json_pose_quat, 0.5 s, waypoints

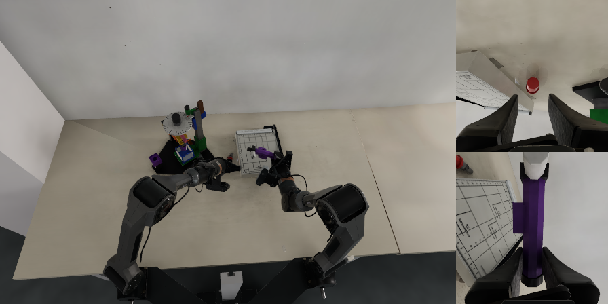R 382 -208 111, 95 4 -31, 31 -29 90, 22. L 419 -18 21, 58 -32 -75, 30 94 -17, 36. Camera -130 5 992, 53 -3 -85, -6 -100 0
{"right": {"position": [0.382, -0.208, 0.111], "rotation": [0.334, 0.645, 0.491, 0.481], "gripper": 0.022}, "left": {"position": [0.419, -0.018, 0.021], "rotation": [0.331, 0.115, 0.927, -0.133], "gripper": 0.036}}

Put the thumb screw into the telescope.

{"right": {"rotation": [0.334, 0.645, 0.492, 0.481], "gripper": 0.000}, "left": {"position": [0.415, -0.018, 0.016], "rotation": [0.329, 0.120, 0.928, -0.125]}}
